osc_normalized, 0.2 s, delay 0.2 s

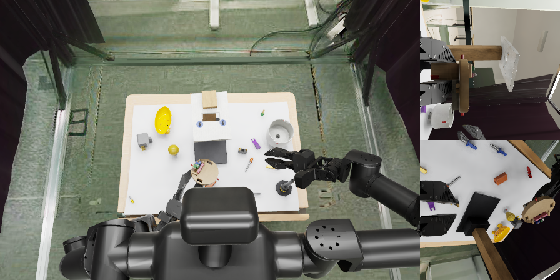R 342 -224 177, 35 69 -63, 78 17 61, 19. L 284 51 173, 85 -49 18, -50 -87 -2, 28. Camera 3 16 1334, 34 -1 -94, -2 -100 1

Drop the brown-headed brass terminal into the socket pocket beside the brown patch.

[-0.009, -0.114, -0.104, 0.042, 0.185, -0.108, 0.63, 0.000, 0.000, 0.000, 0.000, 0.000, 0.000, 0.74]
